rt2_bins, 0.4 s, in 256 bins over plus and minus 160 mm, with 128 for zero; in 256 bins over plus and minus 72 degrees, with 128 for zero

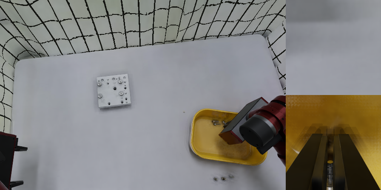R 461 -222 22, 0 0 -100, -64 77 0, 4. L 378 433 132, 0 0 -100, 100 -2 0, 78. Camera 376 111 720, 30 -5 -95, -7 -100 3

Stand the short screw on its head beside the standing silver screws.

0 123 133 148 126 110 152 255 128 128 128 128 128 128 1
